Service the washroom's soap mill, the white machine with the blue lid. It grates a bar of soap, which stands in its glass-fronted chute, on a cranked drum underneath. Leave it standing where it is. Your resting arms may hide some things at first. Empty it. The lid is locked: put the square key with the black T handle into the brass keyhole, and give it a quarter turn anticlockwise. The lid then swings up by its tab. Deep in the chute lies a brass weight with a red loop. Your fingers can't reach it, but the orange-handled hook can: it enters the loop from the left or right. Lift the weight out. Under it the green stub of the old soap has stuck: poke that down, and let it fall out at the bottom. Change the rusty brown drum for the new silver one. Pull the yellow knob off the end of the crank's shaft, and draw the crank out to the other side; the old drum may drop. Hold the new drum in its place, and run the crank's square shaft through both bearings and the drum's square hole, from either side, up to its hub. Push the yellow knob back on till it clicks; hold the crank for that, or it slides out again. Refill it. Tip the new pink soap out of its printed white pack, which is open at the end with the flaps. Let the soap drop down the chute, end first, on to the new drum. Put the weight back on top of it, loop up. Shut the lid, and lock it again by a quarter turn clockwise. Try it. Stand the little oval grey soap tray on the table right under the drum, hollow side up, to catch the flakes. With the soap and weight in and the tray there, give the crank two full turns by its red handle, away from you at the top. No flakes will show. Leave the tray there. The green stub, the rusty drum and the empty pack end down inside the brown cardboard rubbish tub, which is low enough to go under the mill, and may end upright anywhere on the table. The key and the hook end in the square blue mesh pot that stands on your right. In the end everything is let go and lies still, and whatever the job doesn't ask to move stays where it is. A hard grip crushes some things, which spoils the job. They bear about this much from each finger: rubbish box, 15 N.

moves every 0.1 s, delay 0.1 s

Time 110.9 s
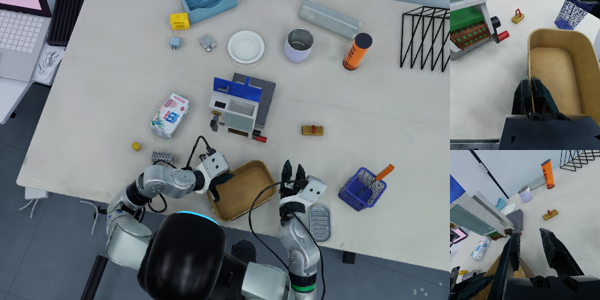C573 R542750318510528596585548477031e541754233 L504767316572562531550485414003e437754290

L476502508498473501500e494506482
L475503509498472502500e492504484
L477504507498473502500
L480506504497475501500
L481506504498477502500
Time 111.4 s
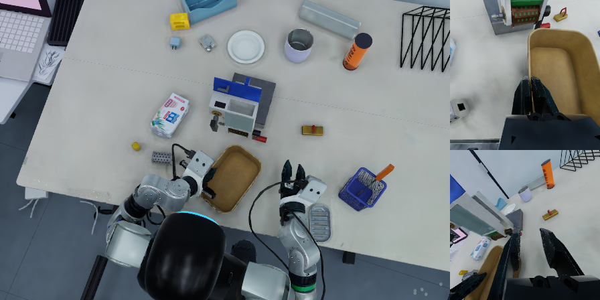C573 R542750318510528596585548477031e541754233 L492770321548567556582488443003e437758281

L483505505498479502500
L484505504499481502500
L486506503498483502500
L492503501499489501500
L499500499499495499500
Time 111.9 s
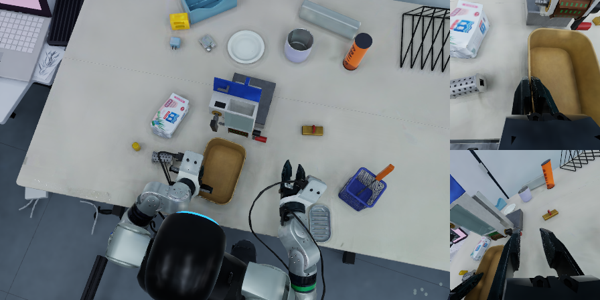C573 R542750318510528596585548477031e541754233 L483773324526570566595493470003e439760276

L502500497
L503500497
L504499497
L504499497
L503499498
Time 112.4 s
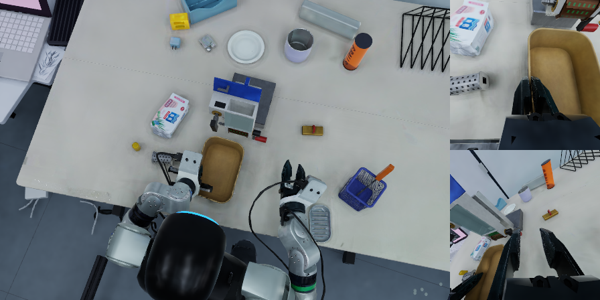C573 R542750318510528596585548477031e541754233 L483774324524571566596493473003e440760276

L502499498
hold
hold
hold
hold
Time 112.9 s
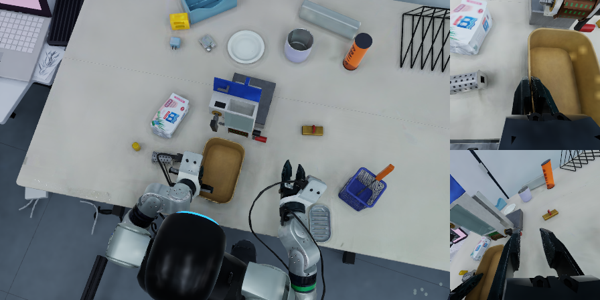C573 R542750318510528596585548477031e541754234 L483773323525571566596492473003e440760276

R498497501497504506500 L502505512498500501500
R495494502493509513500 L505509523496500501500
R491492504490511519500 L506509530496500501500
R490495504489513522500 L506508530497500501500
R490501507488514524500 L506506527
R490504509488515525500 L504505525500499501500
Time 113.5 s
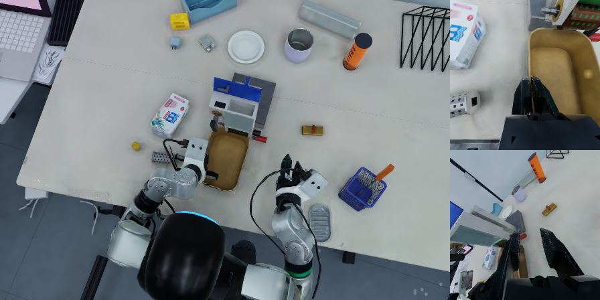C573 R541746320518540590567562459031e540757245 L487776333525573563596491472003e443759283

R489509513489515525500 L504503519502499500500
R488512514489515524500 L504502515503499500500
R490513513491512519500e504494520 L502501510
R491511512493510516500 L500500506
R485515515495510519500 L499499503
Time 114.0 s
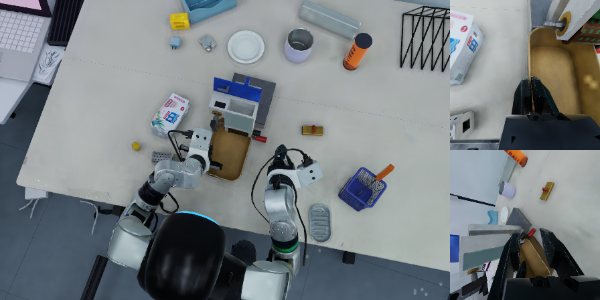C573 R537749326519558579532573439031e535758259 L489777339525572565596491473003e444757287

R480518519495511523500e485499520 L499499503
R476522521496511525500 L499499503
R477523522497511524500 L499499503
R477523520499509521500 L499499502
R478521519500507518500
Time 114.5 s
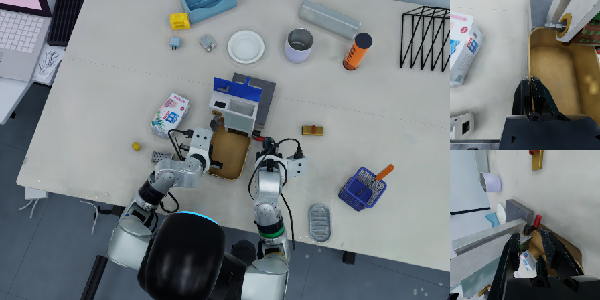C573 R528757333509567573497574433031e530757265 L489777339525572565596491473003e445757287

R486512512500503510500
R493505506500501504500
R498499502
R498498502
R498498502
